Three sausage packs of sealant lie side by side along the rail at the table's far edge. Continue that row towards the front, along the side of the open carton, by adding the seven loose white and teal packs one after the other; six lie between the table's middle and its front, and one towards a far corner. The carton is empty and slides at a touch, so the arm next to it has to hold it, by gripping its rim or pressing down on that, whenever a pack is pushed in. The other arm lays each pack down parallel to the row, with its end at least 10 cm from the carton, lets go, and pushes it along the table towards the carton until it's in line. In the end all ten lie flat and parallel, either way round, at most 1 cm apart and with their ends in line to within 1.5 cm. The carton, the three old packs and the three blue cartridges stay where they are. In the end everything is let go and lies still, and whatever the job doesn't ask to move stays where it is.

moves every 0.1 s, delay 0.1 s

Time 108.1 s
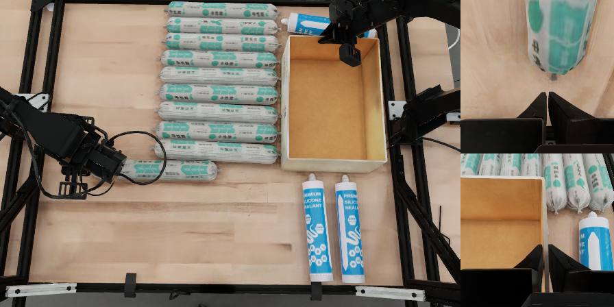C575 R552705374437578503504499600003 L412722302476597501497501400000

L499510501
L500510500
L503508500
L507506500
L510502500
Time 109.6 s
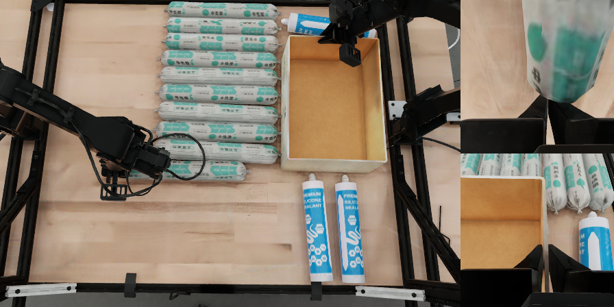C575 R552705374437578503504499600003 L433726302476597501498500400000

L523500500
L522500501
L523499501
L522499500
L523499499
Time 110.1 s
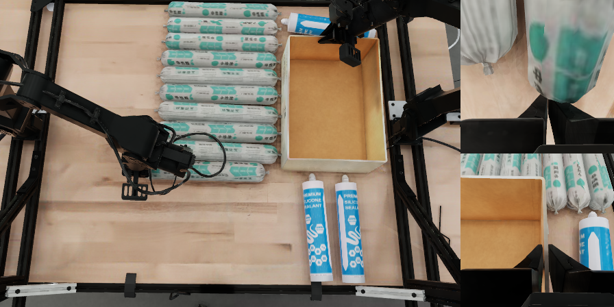C575 R552705374437578503504499600003 L444726302476597500498500400000

L516500500
L510500500
L500495500501500500530
L495488500500500500530
L494471501500500500540
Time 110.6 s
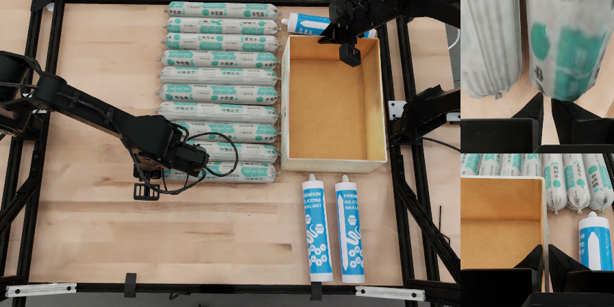C575 R552705374437578503504499600003 L450725302476597501497500400016

L495457501500500500538
L497468500500500500528
L498489500500500501512
hold
hold
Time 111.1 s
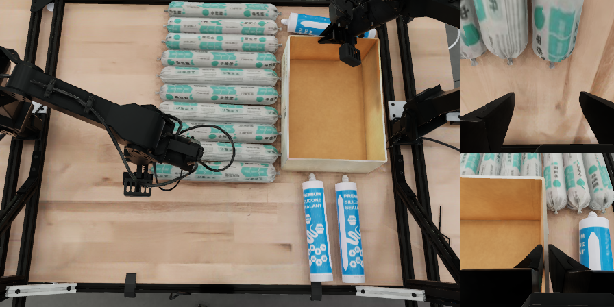C575 R552705374437578503504499600003 L448713302476597501497500400062

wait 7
R500500500500500500525
R500500500500500500525
R500500500500500500519
hold
hold
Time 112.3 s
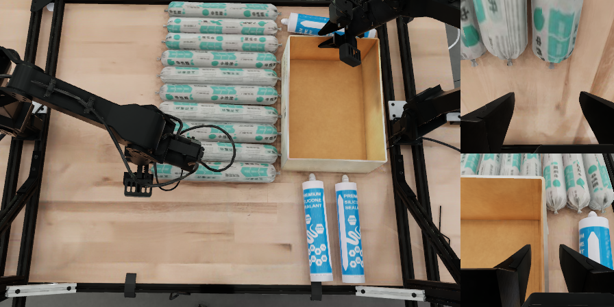C575 R552706374437578503504499600027 L448713302476597501497500400062

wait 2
R501494500
R503489500
R503485500
R503485500
R503484500
